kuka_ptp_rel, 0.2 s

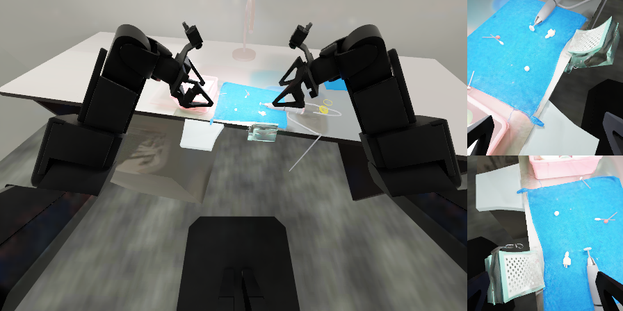R joints -45 30 26 -98 -72 31 85, 572 -112 139, 25 66 -70, 94 -34 1, 99. L joints 45 -30 -27 98 72 -31 -85, 572 109 138, 24 -67 -71, -94 -34 -1, 99. Torso joints 120. Base. Camera 219 25 376, 50 0 -86, 0 -100 0

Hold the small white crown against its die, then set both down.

SET_base({forward 9.7, left -0.7, turn_left 0.00})
